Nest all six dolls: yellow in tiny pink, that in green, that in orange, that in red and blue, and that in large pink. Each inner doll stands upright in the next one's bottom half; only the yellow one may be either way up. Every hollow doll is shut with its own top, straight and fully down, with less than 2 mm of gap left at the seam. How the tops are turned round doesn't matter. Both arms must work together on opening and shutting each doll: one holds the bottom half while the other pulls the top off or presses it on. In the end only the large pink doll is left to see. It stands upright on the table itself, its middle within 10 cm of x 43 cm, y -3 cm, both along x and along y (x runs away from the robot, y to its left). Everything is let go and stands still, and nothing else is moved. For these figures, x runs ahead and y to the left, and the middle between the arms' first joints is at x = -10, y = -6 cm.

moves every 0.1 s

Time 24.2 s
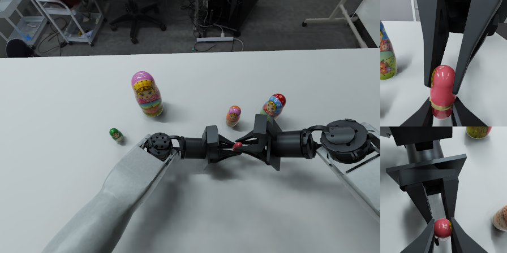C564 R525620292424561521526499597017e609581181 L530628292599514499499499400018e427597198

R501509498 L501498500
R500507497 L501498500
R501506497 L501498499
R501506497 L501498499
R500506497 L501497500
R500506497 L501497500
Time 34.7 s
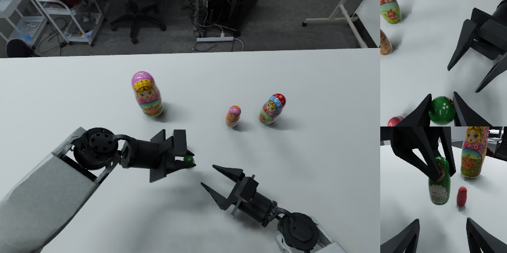C564 R505625275419514557558499582051e582585145 L497617282580560505507500400023e394588188

R497500504 L513499494
R499500502 L508500495
L504501497
L502501497
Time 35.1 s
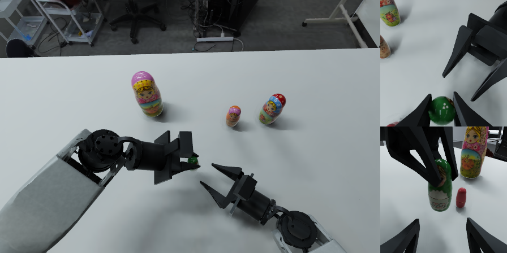C564 R505625276419514558558499582051e581586145 L500616281579561506507500400023e395589188

L501501498
L500501498
L501501498
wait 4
R490500504
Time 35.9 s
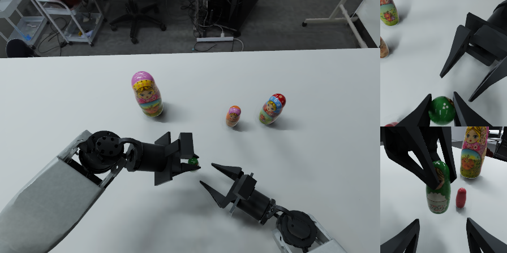C564 R504625276419514557558499582051e581586146 L500617280579561505507500400023e395589188

R480501508
R476500511
R480499513
R489500510500500500492
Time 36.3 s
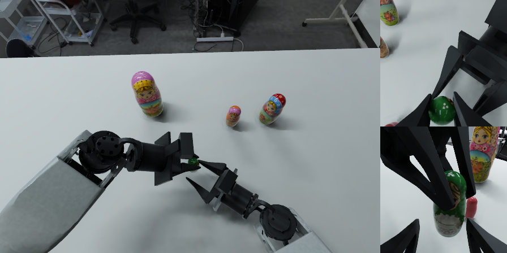C564 R495626279419514556557499582049e576589149 L500617280579561505507500400023e395589188

R494500507500500500492
R498500504500500500485
R500501502500501500485
R501500501500501500485
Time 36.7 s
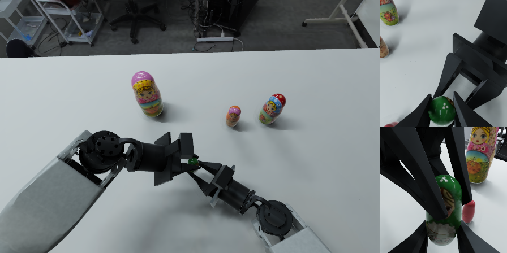C564 R495626281419514557558499582030e575590151 L500617280579561505507500400023e395589188

R500499499500500500485
R499499499500500501485
R500499499500500501485
R500499500500500500492
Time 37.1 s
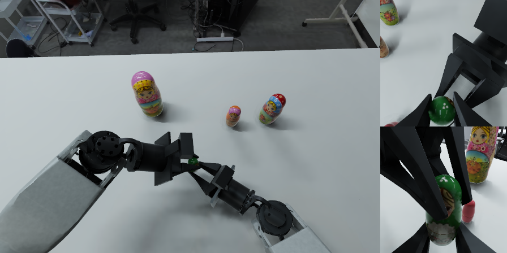C564 R495626281419514557558499582026e575590151 L500617280579561505507500400023e395589188

R500499500500500500492 L500495502500498500490
R500500500500500500492 L500489503501497500490
L500486502502493500490
L500486503502489499490
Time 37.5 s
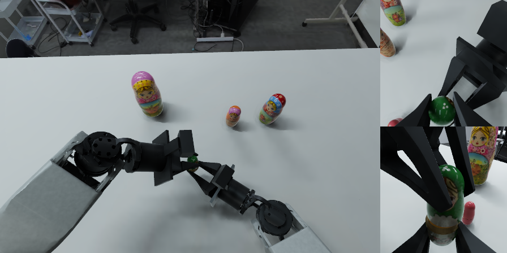C564 R495625281419514557558499582026e575590151 L500613281578561513515502401023e396589185

L501487501501487499490
L503488497500488499490
L503483496499493499490
L502479497
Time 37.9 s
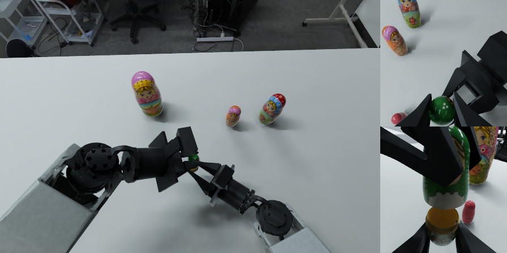C564 R495625281419514557558499582026e575590151 L501608280576561523528501404023e399590178

L490488497500501500490
L479498494501503500490
L463518485500506501490
L454533476498509501490
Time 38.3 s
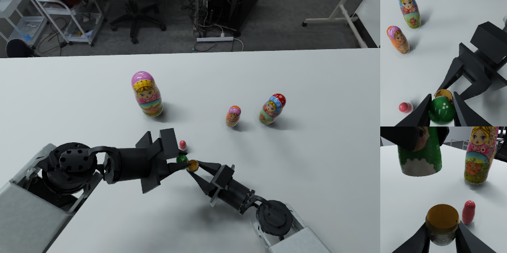C564 R495625281419514557558499582026e575590151 L492607278578559519522502403023e393587176

L467552481497509501490
L484562491498508502490
L498554497498507501490
L502539501499506499490
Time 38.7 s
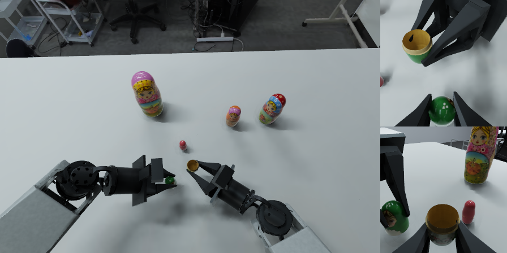C564 R495625281419514557558499582026e575590151 L485629272578562508512498401023e387583174

L499526507501503499490
L498521507501502500490
L500513503500501500517
L502507502500501500517
